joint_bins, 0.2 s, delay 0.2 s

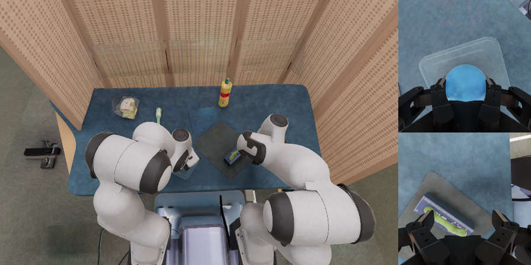R joints -13 -20 12 -164 13 145 42, 349 -255 143, 1 5 -100, -99 15 0, 85. L joints -20 6 -4 -161 1 167 68, 335 98 36, 0 0 -100, -67 74 0, 49. Camera -102 42 1176, 48 -2 -87, 0 -100 2

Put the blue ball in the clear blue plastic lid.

128 128 128 128 128 128 128 254 128 128 128 128 128 128 128 255
